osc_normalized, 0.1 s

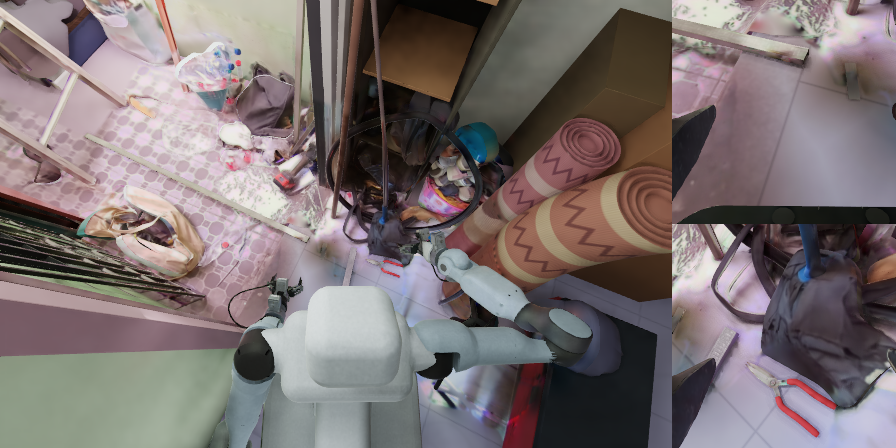R 413 -280 352, 51 30 -81, 30 -94 -16, 101. L 288 216 280, 78 -11 -61, -12 -99 2, 101. Camera 13 31 1643, 35 -1 -94, -1 -100 1

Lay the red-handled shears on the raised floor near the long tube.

[-0.022, 0.084, -0.114, 0.016, 0.010, 0.050, -1.00, 0.000, 0.000, 0.000, 0.000, 0.000, 0.000, -1.00]
